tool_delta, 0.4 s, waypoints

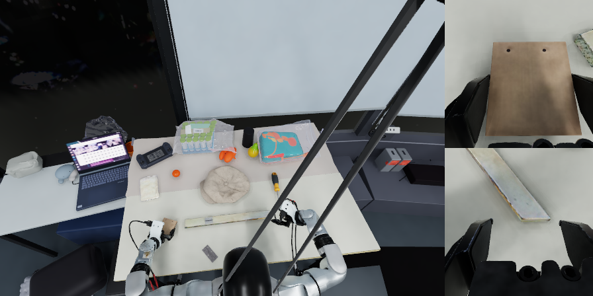R 229 953 381, -66 67 34, 47 1 88, 59. L -275 995 338, 21 61 76, 96 1 -27, 67. Camera 1034, -1 77 63, 100 2 0

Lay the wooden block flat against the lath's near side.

R500500500500500500501 L530667519522502481488
